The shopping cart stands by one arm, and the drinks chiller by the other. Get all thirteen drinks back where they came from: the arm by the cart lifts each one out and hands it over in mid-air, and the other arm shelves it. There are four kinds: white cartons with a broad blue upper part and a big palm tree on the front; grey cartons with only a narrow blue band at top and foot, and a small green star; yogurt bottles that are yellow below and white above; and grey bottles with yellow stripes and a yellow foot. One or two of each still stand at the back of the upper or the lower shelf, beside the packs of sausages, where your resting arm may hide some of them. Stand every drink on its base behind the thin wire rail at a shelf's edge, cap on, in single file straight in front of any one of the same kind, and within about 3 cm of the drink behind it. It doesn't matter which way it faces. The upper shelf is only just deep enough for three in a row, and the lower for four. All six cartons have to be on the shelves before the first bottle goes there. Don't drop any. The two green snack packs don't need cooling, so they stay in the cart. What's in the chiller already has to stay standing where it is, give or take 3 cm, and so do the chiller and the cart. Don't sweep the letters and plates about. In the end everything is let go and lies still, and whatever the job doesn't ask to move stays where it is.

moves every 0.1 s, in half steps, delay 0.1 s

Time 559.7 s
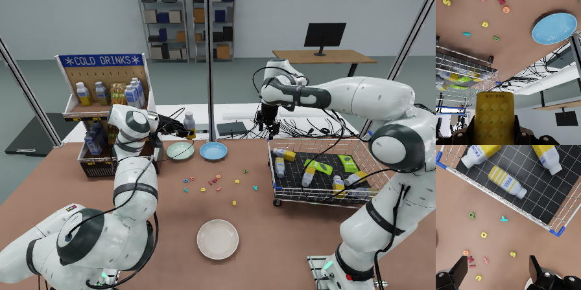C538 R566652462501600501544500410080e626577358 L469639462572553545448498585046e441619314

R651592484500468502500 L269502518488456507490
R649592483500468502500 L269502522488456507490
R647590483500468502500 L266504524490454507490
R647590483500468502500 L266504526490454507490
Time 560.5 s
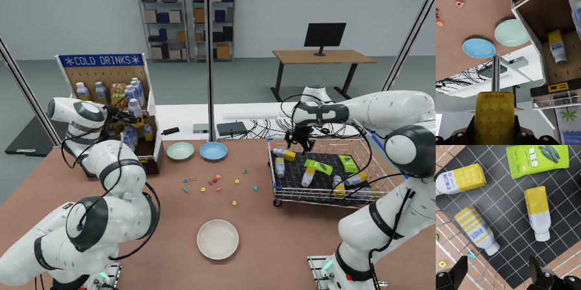C538 R609679462499600500571501430080e634576350 L403629474543554572415497553046e441615328

R637606489500468496500 L270506525492456498490
R627624490500470496500 L272502527492458498490
R592616495500478496500 L274498531494460496490
R564604497498484494500 L276496535494460496490
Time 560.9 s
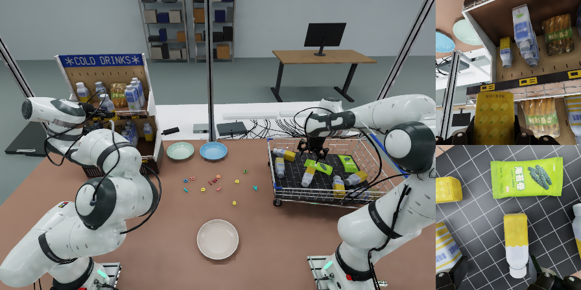C538 R628693461498600502581503441080e636576351 L370625479524552582405496530046e439612342

R536568500496490494500 L278498537496462496490
R522540501496494496500 L278500539498462494490
R518518501496494496500 L297500546500466492490
R516508501498496496500 L315498553502468492490
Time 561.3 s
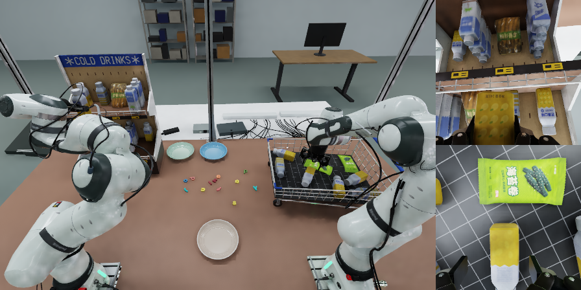C538 R633703461499600501583502444080e636577356 L337620484504550587400496508046e431605357

R516506501 L368502581502480492490
R516506501 L413506606500488492490
R516506501 L453510630500496492490
R512506501 L475508643500500494490
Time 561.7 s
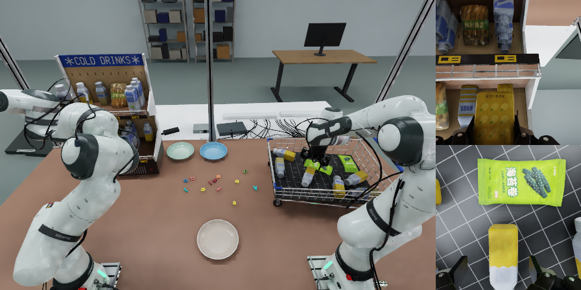C538 R633703461500600501584501445080e636577356 L317620495494548587400497495046e419601371

R508506500 L483508645
R504506500 L483504643
R500504502 L482526621
L483544601
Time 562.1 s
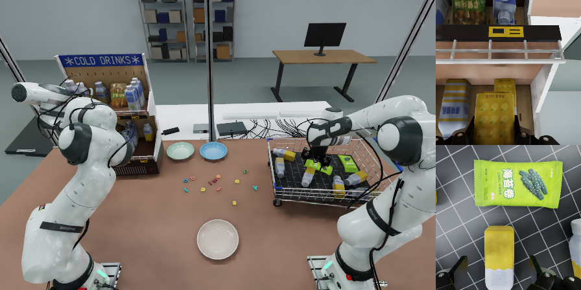C538 R635704460500600501584500446080e636577357 L315623517495549587400499495046e410602383

L485548563
L486542533
L489520511
L490502501500498506490
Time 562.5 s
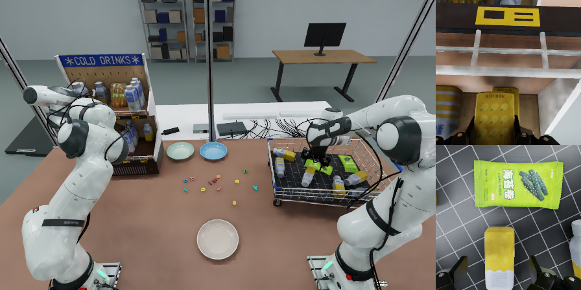C538 R635704461500600501584500446080e636577357 L314631528497549587400502496046e404605390

L492492498500500508490
L492492498502500506490e496490494
L492492498502500506490
L492492498500500506490
L496492498
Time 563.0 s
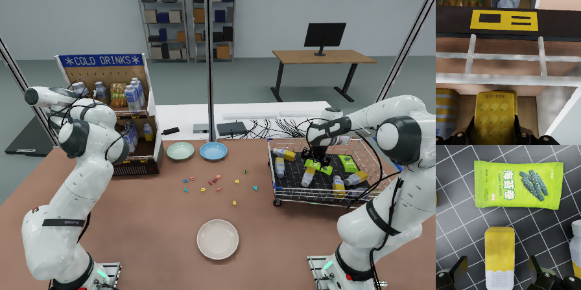C538 R635704461500600501584500446080e636577358 L314632528496549587400501495046e404605390

L498494498
L500496498
hold
hold
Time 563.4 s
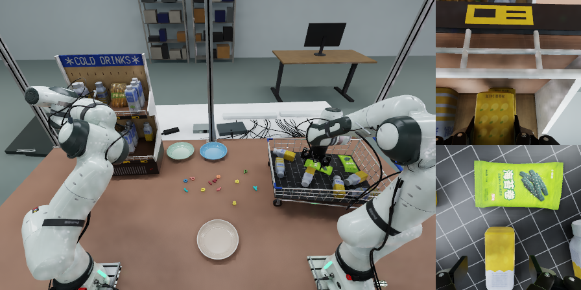C538 R635704461500600501584500446080e636577358 L313631529495548587400500495046e404605390

hold
hold
hold
hold
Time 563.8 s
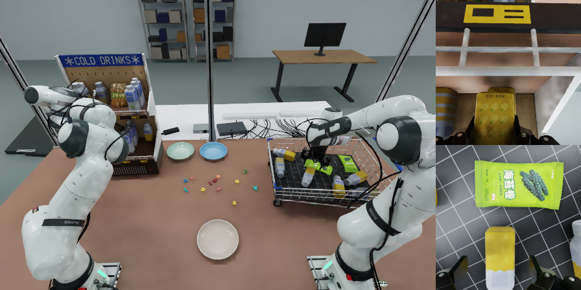C538 R635704461500600501584500446080e636577358 L313631528495549587400499495046e403605390

hold
hold
hold
hold
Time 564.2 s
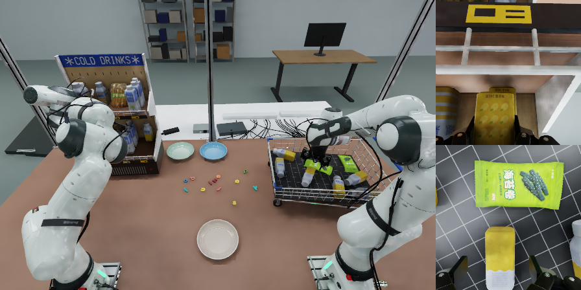C538 R635704461500600501584500446080e636577358 L313630528496549587400500495046e403604390

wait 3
R500512498 L498512500
R500522498 L498522500
R500556498 L500538500
R500588498 L498550500
R500592500 L498540498
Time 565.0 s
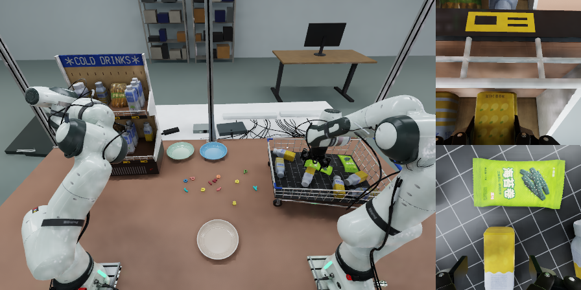C538 R635707461501600500584499446080e636577360 L314633529496550587400500496046e403604390

R500582500 L498526498
R498552502 L498520496
R498524504 L498520496
R496504504 L498518496
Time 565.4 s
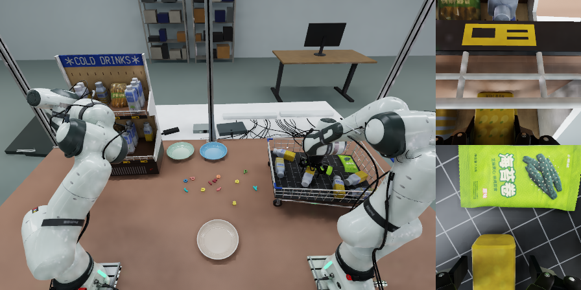C538 R635719460502600499584498446080e635579367 L314635529496550587400499496046e403605390

R496496504 L498520496
R496494504504502504460 L500520496498498498527
R496494504504502504460 L500520496498498500527
R496496502502502504460 L500520496496498500527
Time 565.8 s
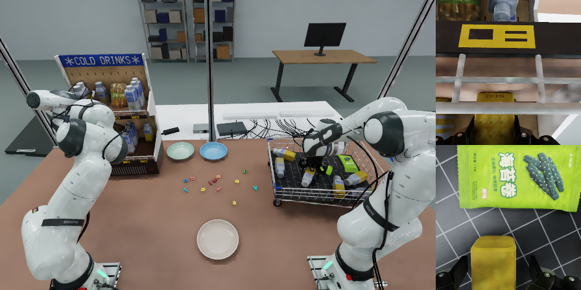C538 R635719460502600499584498446072e635579368 L313635529496548588400500496049e403605390

R496496500502500504460 L500516494496498500520
R498494498500500502460 L501484478500498502507
R500494498500500502460 L504460462
R500464498500500500460 L508434422
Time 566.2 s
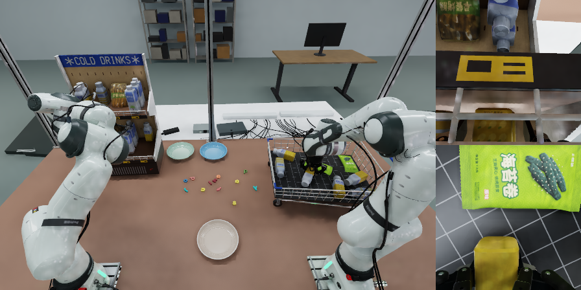C538 R635719461500600500584500445046e635579368 L313639527495550587400500494072e404605390

R500436498500500500460 L512420386
R494384496500500502490 L519416359
R488340495500502504490 L526422343496506496500
R462312492501508514490 L553446354494508492500
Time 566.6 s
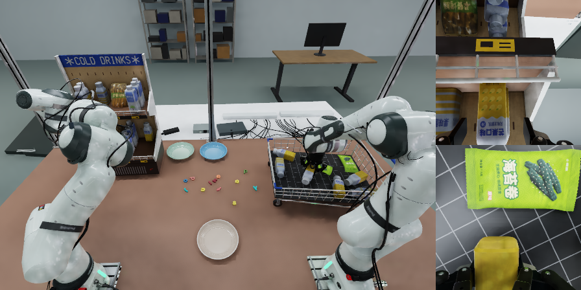C538 R634713461500600499584500445046e635578364 L313625513490547588400496491072e411602380

R436302491501514522490 L577468372495508490500
R405330487498520532490 L621498404493506490500
R384362488496526540490 L652516427492504492500
R372404490492530542490 L673526441490500496500
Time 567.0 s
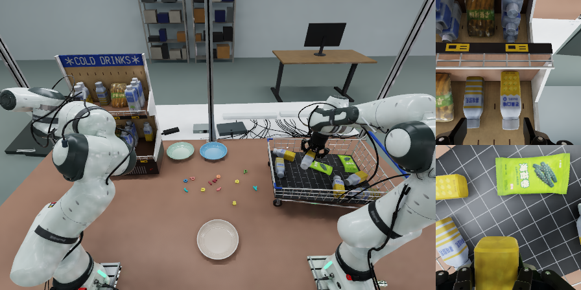C538 R624686461486599501579511440046e637576350 L325616496496545589400499495072e421598363

R370430494488530543490 L679530443488496499500
R370442494484530543490 L675530443488496503500
R372444496484530543490 L669528440486498505500
R372440498482530543490 L663528440482512509507
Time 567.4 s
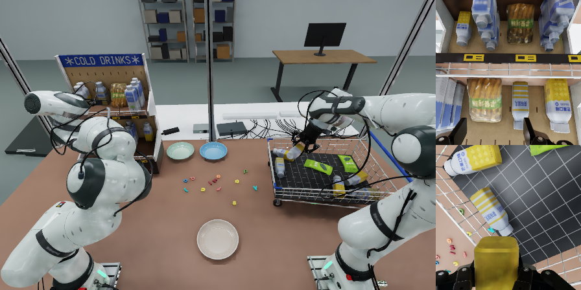C538 R604675460462593501566527430046e637576346 L355618490501546589400501500072e435607346

R372438498480530543490 L661528442477524511507
R370436498478528543490 L661530444471540511507
R370436498476526543490 L663530448469552510500
R370436498474524545490 L663530450470558508500
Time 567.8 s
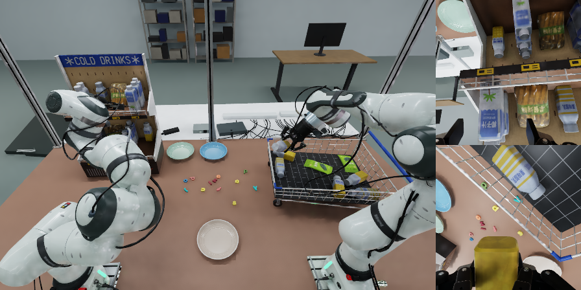C538 R584667460441581501547535419046e637576346 L384619483511552585401496516079e442616332

R370438500472522545490 L664528454471564511500
R370440501470520545490 L668524458474568509500
R370444503468520544490 L670522462476570509500
R368448505466518544490 L670520464478572505500
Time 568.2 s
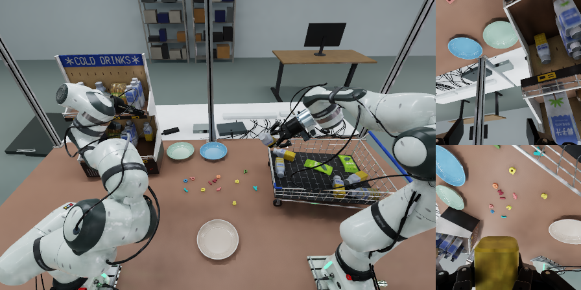C538 R564657458423563501529536411046e637576347 L412622475534561572412494547079e441615324

R367448507466516544490 L670518466480574503500
R365454509464512542490 L672518467482576499500
R365458509464510544490 L674516467484576497500
R363470511464508544490 L676510467488576493500
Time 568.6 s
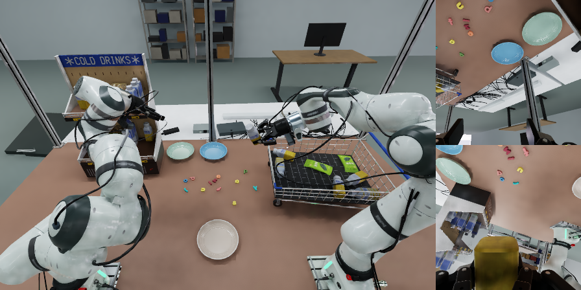C538 R544650458410543500513528405046e634576351 L440625469554566552434494575079e437610322

R363480511464506544490 L680506467491576490500
R363490511464504544490 L682500467495576484500
R363494513466502544490 L684494465495576480500e434422577
R369498513470500541490 L666492472497568478500e442434583
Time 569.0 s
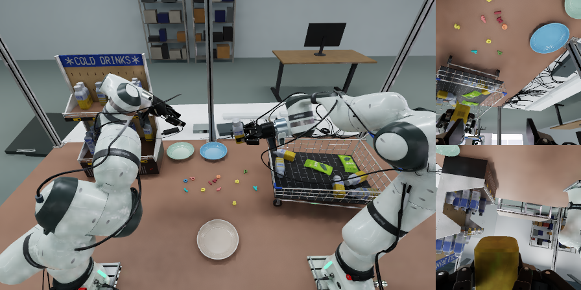C538 R524646457402520500503513401046e629577359 L469629463570566528466497594079e432603326

R375498514474498537490 L649488477497560478500
R397498515483496525490 L609486487497544482500
R415494514489496517490 L578486494497530486500
R443490513494496510490 L544482498497518490500
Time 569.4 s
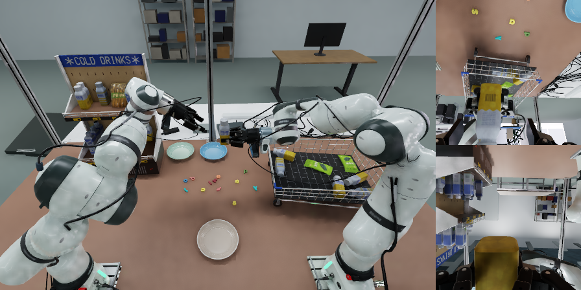C538 R507648457400504499501502400046e622581368 L491632459579561508491498600079e428598334

R463486512496498508490 L522480499496512492500
R480486509 L508478500496508494500
R488490507 L502476500496506494500
R488492505 L500474500496506494500
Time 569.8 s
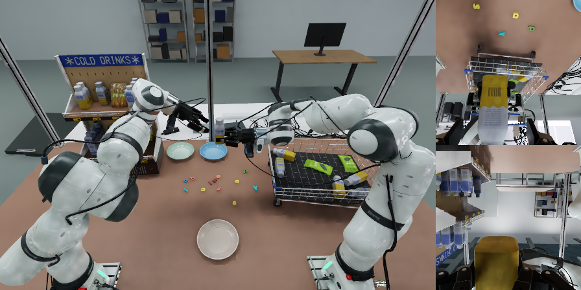C538 R502647458400501499501501400046e620582371 L496633459580560505495498600079e428598336

R490494505 L500474500496506494500
R490494505 L500474500496506494500
R490494503 L500478500496506494500
R490498503 L500484500498504496500
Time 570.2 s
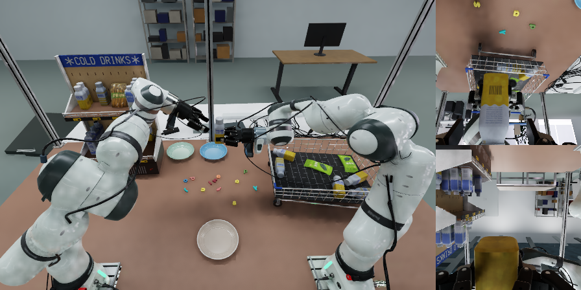C538 R502646458400501499501501400046e620582372 L496632459581559504496499600079e427597337

R494500502 L500492500
hold
L500506496
L500510498
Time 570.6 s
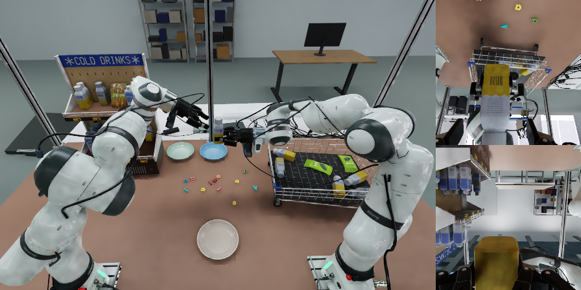C538 R501647459400500498502500400046e619583373 L496629459583556502497500600079e426596339

R502496500 L498508498
R502496500 L496508500
L496506500
L496506500
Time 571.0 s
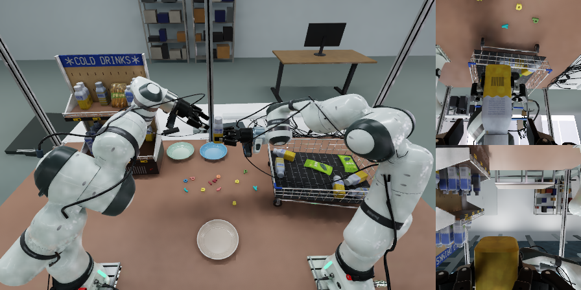C538 R500646459400500498502499400046e619583373 L496629459582557502498500600079e426596339

L496506500
L496506500
L498504500
hold
hold
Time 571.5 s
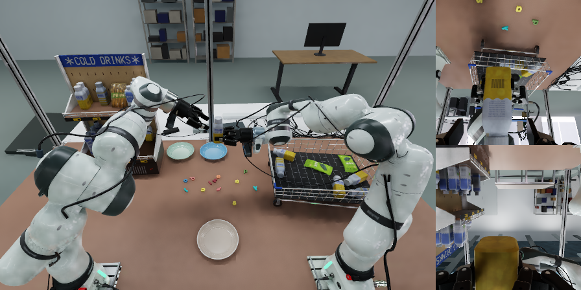C538 R500646459400499498502499400046e619583373 L496630459582557502498500600079e426596339

hold
L508508500
L518514501
L548532502500500504500
L576548506500500506500
L580548510
L573542516
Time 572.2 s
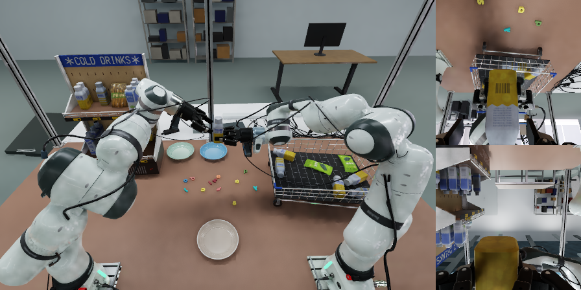C538 R501646459400500498502499400046e619583373 L502635457580560500500500600079e427597338

L547522520
L527504523498494494500
L517490523496494494500
L513486521496494492500
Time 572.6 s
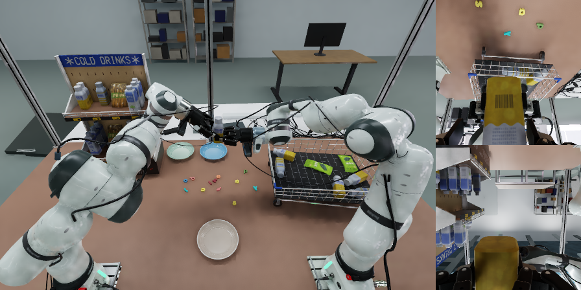C538 R501646459400500498502499400046e619583373 L507641457578563500501498600079e430600339

L515484519496494492460
L515486515496496492460
R502502496 L513490513496496494460
R502502496 L509496510498498496460
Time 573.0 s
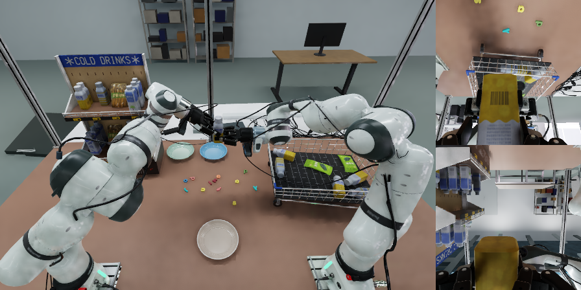C538 R501646459400499498502499400046e619583373 L508639458579561501499499600054e431600340

L510498500498500498460
L508498498498500498460
R496500496502498498534 L506496496498500498460
R496500496502498498534 L506496496
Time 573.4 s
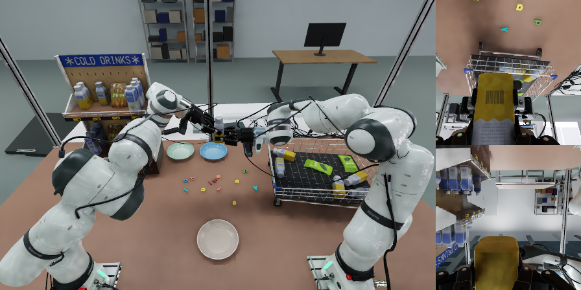C538 R501646459400500499501499400046e619582373 L508639459580560501499500600046e431601341

R496500496502498498534 L504496496
R496502496502498498528 L500498498
R510510500500500498514 L474496501
R524516503 L452492502
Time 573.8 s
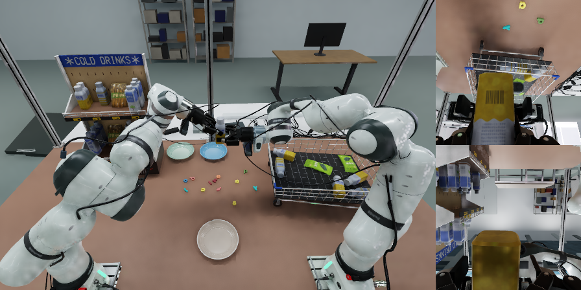C538 R501644458400499498502500400079e620582372 L510640459580560501498501600046e431601341

R554516507 L406494501502498500490
R582516508 L364500499502496502490
R606520511497500490500 L328522497500482508490
R619524516493502484500 L308544494497470516490
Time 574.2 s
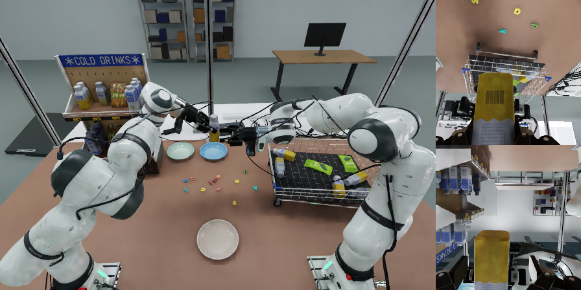C538 R506646459400501497503500400080e621582371 L500638462580560505493501600046e431600339

R623532522487502471500 L304570494493452520490
R619538526486502465500 L304590498493436524490
R616546534484504457500 L304606504493422526490
R612552540484508453500 L301614506495416528490
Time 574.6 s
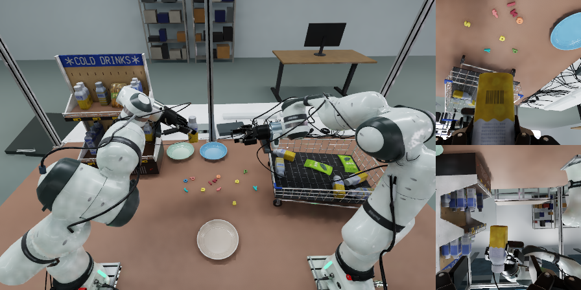C538 R524651463401516496503495400080e626580368 L473644466574564522468504595046e430600331

R610556544484510453485 L295614508497414526490
R608554547484510453485 L293610510499412522490
R608554551484510453485 L291604512503410516490
R607556553484510451500 L291602510507410512490
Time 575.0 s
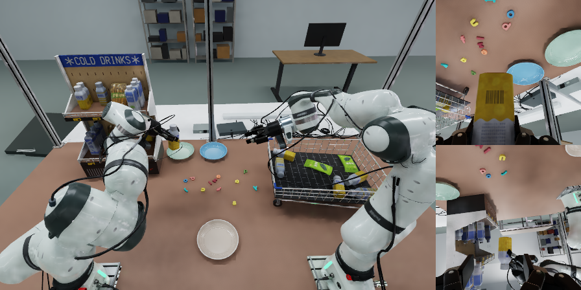C538 R541659468408540497497487401066e629579365 L447658471552571548430503572046e437610321

R607556555486512451500 L293604508512412509490
R607556555486512451500 L293604506516412507490
R607556555486514453500 L297600506518416503490
R607558557486514453500 L299592508518420503490
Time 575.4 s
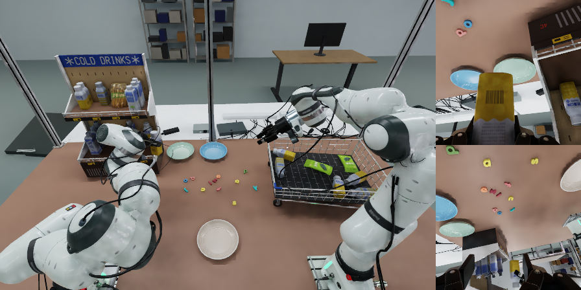C538 R558666474422563498488482402065e630579366 L420671476525567570406501533046e443622318

R607562561488514453500 L328574527516436505490
R607568563488514453500 L357556547514450505490
R605572565488514451500 L402534575508470506490
R605574567488516451500 L437516601504482508490
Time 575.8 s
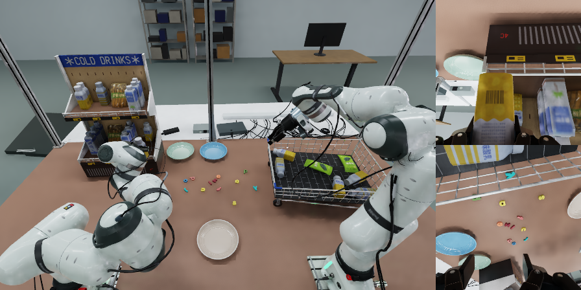C538 R575672480441580500476482404065e631579367 L398683481502560580400503500046e449633326

R605574567490516451500 L462504618502492508490
R607572567490516451500 L474498627500496508490
R607572567492518452500 L480504627500498508490
R609572568492518452500 L482508625500500508490
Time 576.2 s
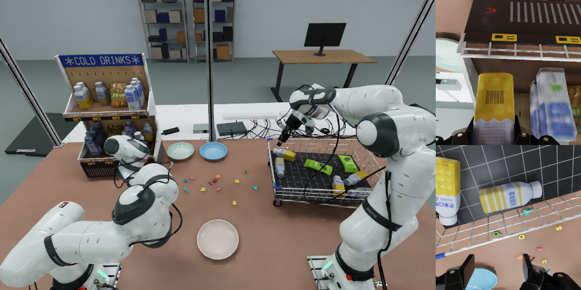C538 R592680486464593500464486408065e630581372 L393684500498558581400503495046e450638345

R607580565494518454500 L482532623498500510490
R605586563494516454500 L482550621498500510490
R587604556496514460500 L482550611500498510490
R572616550498512466500 L483540601501498512490
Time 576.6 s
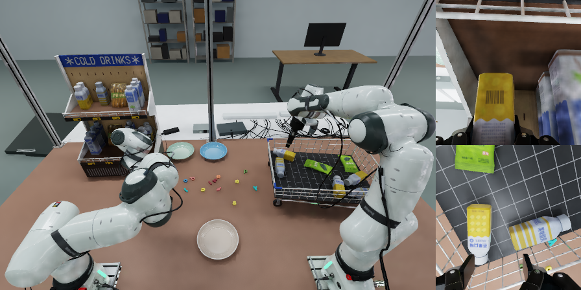C538 R609689493487599501453495412065e629584379 L392690519499560580400504496046e447641363

R546602538497508476500 L486516573501498512490
R527582527497504484500 L491494552503498512490e482512539
R515552521497502490500 L497478526503498510490e491494516
R509528516498500494500 L500470508504498508490
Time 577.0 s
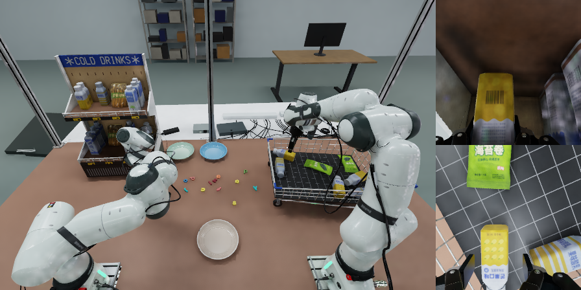C538 R616701497498600500449499414065e626587385 L390697531498560580400503495046e443648375

R507518514 L498468496504500508490
R507516512 L496470492502500508490
R507518510 L495470490502500508490
R508518508 L495470490502500508490
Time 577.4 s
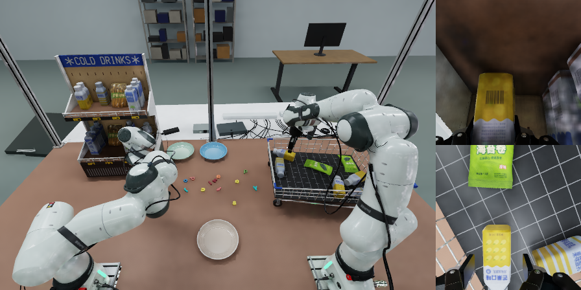C538 R616702498499600501449500414065e626588386 L390697533498560580400503495046e442648376

R506518508 L497472490502500508490
R504516508 L500478490500502506490
R502512508 L501488488
R502506504 L501496488
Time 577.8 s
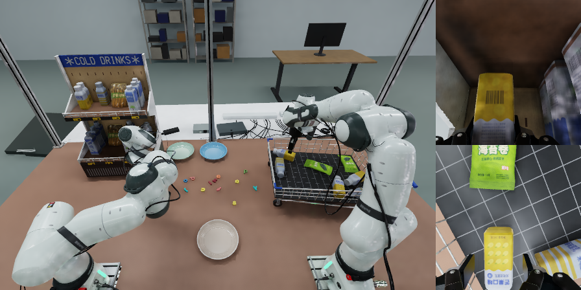C538 R617704499500600500449500414065e625589388 L390693533495558581400500494046e442648375

R500500502 L497500490
R500496498 L497502490
R500494498 L498504494
R500496496 L500506496
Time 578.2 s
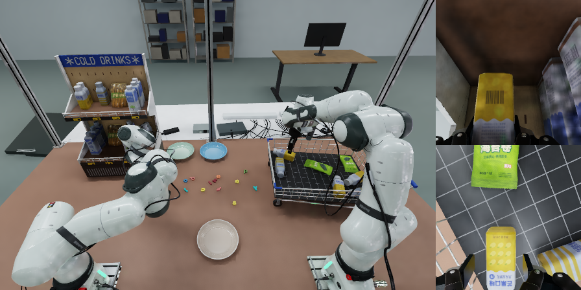C538 R617704500501600500449500414065e625590389 L390692532495558581400499495046e443646375

R500496496 L502506498
R500496494 L502506500
R500496494
R500496494
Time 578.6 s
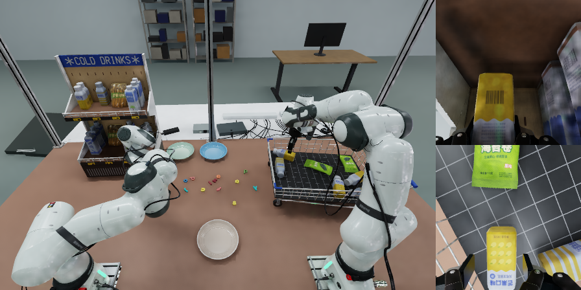C538 R617704500501600500449500414065e625590389 L390693531496559581400499495046e443646375

R500496494
R500496494
R500506494 L502510502
R498516494 L502520502
R498524494 L500534500498500500490
R498532496 L500544502
R498528500 L496534504
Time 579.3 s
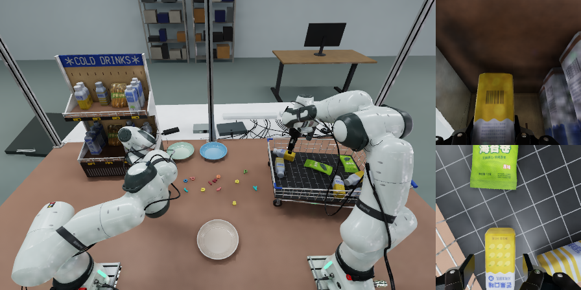C538 R617705499501600499449500414065e625590389 L390696531496560580400500495046e443646375

R496524504 L494520506e496504510
R496518506 L492516508e493502512
R496516508 L492516508
R496530508 L492516508
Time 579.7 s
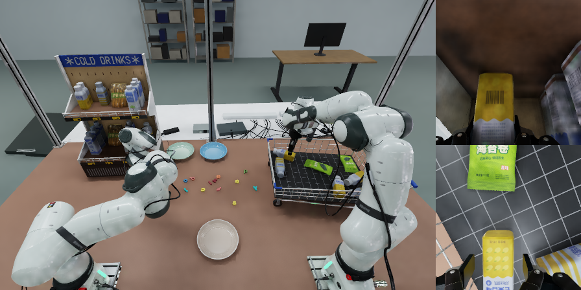C538 R617706498501600499449500414065e625590389 L391698530496561579400499496046e443646374

R496542508 L492516508
R496562506 L494516510500498500527
R494576504 L494514508500498500527
R492566504 L496514508498500500527
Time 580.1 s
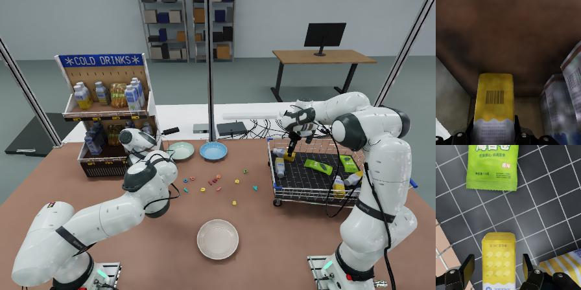C538 R618711498501600500449501414065e624591390 L390698530496560580400499495049e443646375

R492550504 L498510504498500500520
R490528505500500504460 L505478488502500500507
R490514505502500504460 L510454468
R488506505502500506460 L516424427
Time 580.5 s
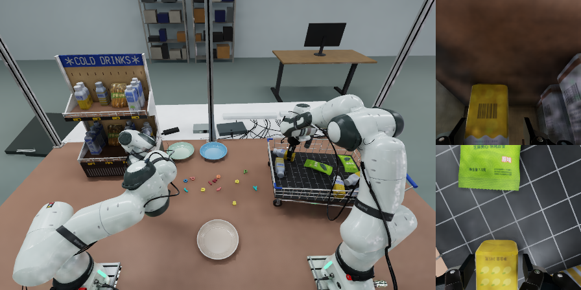C538 R618718498503600499449501414057e623593393 L388702530495561579400499494072e442645375

R488506505502500506460 L518400387
R488496503502500506460 L518384349
R488486503502500506460 L519384325
R488444503500500506460 L515390315492502496500
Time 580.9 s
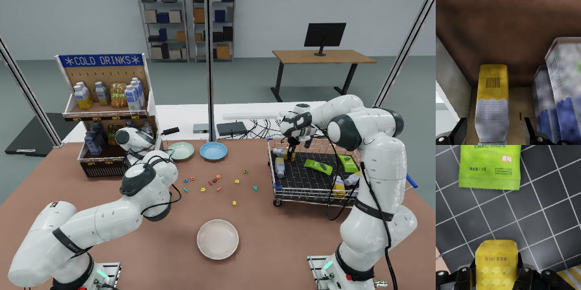C538 R618718498503600500449501414046e623593393 L390688521494557582400498494072e445639365

R488402503 L511398312492504496500
R468346494499498514490 L519406323490508494500
R453304484501496520490 L526414331490510494500
R410292463502488538490 L559426357492526492500
